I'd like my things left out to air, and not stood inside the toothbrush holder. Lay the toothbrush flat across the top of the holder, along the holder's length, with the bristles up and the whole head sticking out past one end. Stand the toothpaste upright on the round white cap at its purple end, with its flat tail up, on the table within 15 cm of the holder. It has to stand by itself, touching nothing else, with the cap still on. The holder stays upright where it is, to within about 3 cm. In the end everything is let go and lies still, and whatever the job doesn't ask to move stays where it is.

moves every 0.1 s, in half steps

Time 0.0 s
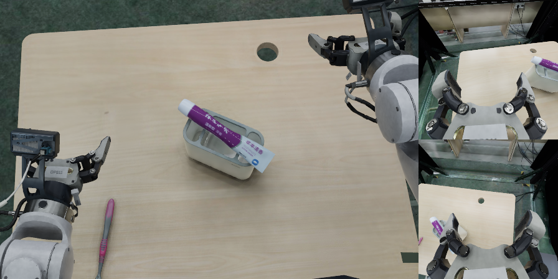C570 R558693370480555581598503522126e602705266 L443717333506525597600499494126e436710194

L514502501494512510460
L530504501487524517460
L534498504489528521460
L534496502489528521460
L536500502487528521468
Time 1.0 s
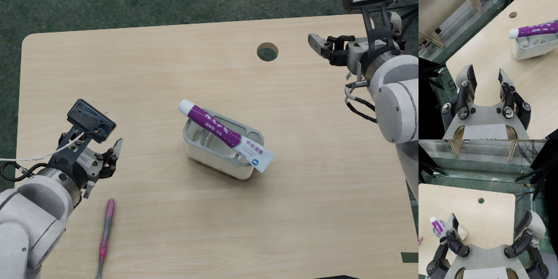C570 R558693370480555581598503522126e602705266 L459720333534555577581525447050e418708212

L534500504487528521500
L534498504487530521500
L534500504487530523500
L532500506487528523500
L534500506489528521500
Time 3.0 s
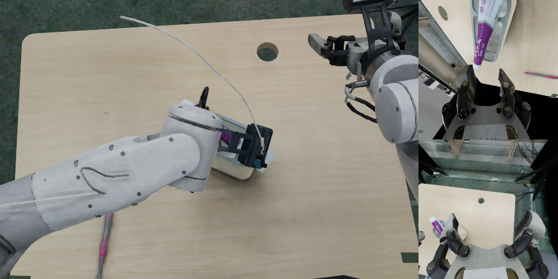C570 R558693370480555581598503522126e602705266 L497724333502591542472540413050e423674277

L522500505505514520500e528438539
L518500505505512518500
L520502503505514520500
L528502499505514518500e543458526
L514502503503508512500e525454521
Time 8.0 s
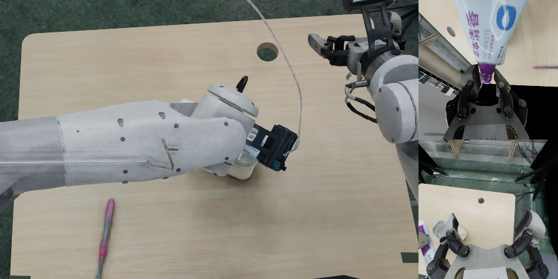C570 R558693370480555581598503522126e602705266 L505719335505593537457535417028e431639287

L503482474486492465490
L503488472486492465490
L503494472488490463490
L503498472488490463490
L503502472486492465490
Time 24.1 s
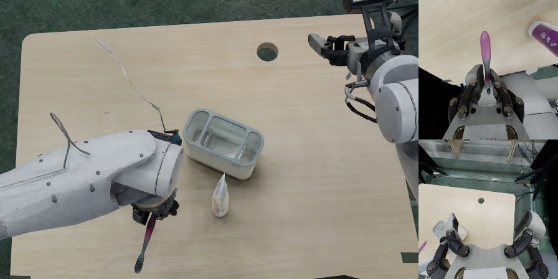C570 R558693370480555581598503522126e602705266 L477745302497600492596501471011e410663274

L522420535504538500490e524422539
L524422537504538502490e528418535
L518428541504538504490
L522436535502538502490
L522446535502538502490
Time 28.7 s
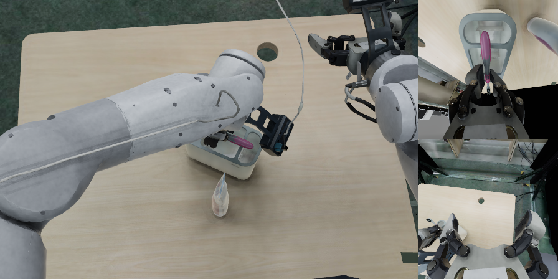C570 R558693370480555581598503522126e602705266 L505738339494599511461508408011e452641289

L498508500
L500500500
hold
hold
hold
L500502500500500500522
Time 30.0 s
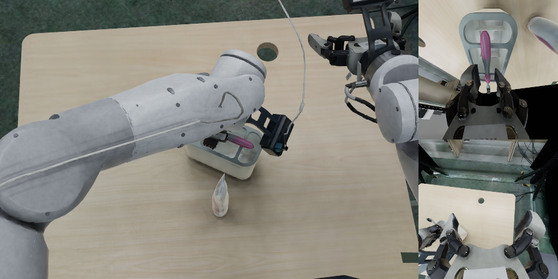C570 R558693370480555581598503522126e602705266 L505738339494599511460507408031e453639289

L502468496
L498444496502500498500
L496430494506500496500
L494418492508500496500
L495414488508500496500
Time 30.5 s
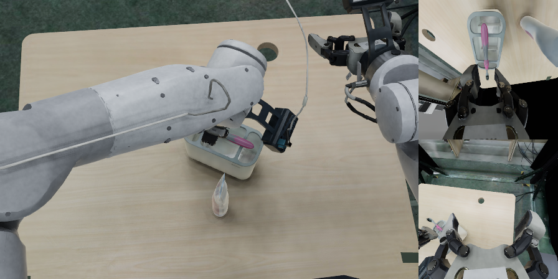C570 R558693370480555581598503522126e602705266 L504723336496599514461511409031e448630288

L496446494
L498480498
hold
hold
hold
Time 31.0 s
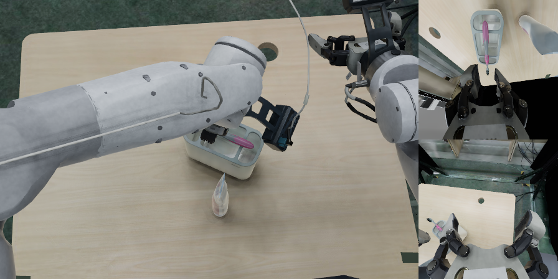C570 R558693370480555581598503522126e602705266 L504719336496599516461513409031e446626287

hold
hold
hold
hold
hold
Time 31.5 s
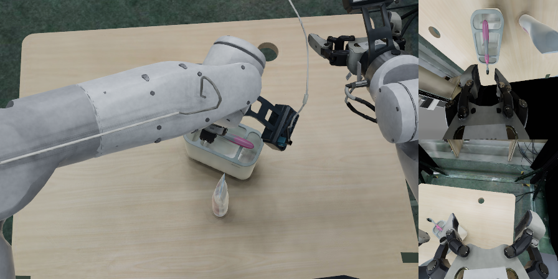C570 R558693370480555581598503522126e602705266 L504718336496599516461513409031e445626287

hold
hold
hold
hold
hold
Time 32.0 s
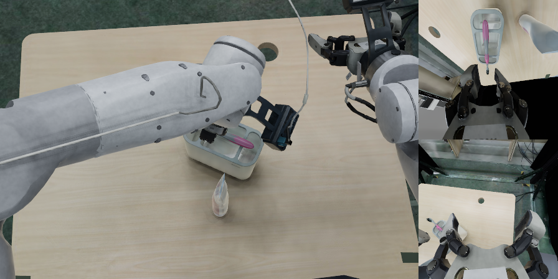C570 R558693370480555581598503522126e602705266 L504718336496599516461513409031e445626287

done
